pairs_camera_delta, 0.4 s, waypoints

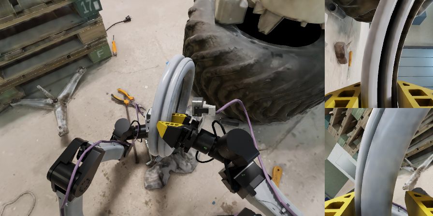R 5 37 474, -89 -43 13, 27 -29 92, 49. L 25 85 729, 99 -12 0, -7 -55 -84, 31. Camera 839, -1 -50 -87

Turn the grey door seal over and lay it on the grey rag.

R: position x=+0 y=-1 z=-2 rotation rx=+0.5 ry=+0.4 rz=-0.2 grip=-2 | L: grip=-15
